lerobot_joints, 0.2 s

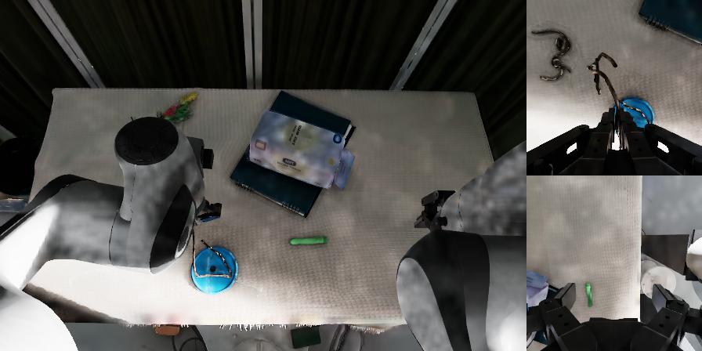R joints 1 -41 1 -154 -1 111 45, 319 -244 296, -3 -3 -100, -100 -3 3, 85. L joints 12 -17 -28 -154 -11 139 -51, 384 148 165, 0 1 -100, -2 -100 -1, 4. Camera 202 7 857, 38 1 -93, 7 -100 1
{"right_j1.pos": 1.0, "right_j2.pos": -41.2, "right_j3.pos": 1.1, "right_j4.pos": -154.4, "right_j5.pos": -0.9, "right_j6.pos": 111.4, "right_j7.pos": 45.1, "right_grip.pos": 100, "left_j1.pos": 11.9, "left_j2.pos": -16.7, "left_j3.pos": -28.4, "left_j4.pos": -154.4, "left_j5.pos": -11.2, "left_j6.pos": 139.0, "left_j7.pos": -50.9, "left_grip.pos": 5}

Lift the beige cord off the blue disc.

{"right_j1.pos": 1.0, "right_j2.pos": -41.2, "right_j3.pos": 1.1, "right_j4.pos": -154.4, "right_j5.pos": -0.9, "right_j6.pos": 111.4, "right_j7.pos": 45.1, "right_grip.pos": 100, "left_j1.pos": 12.3, "left_j2.pos": -21.3, "left_j3.pos": -24.0, "left_j4.pos": -154.7, "left_j5.pos": -11.8, "left_j6.pos": 134.8, "left_j7.pos": -45.3, "left_grip.pos": 0}
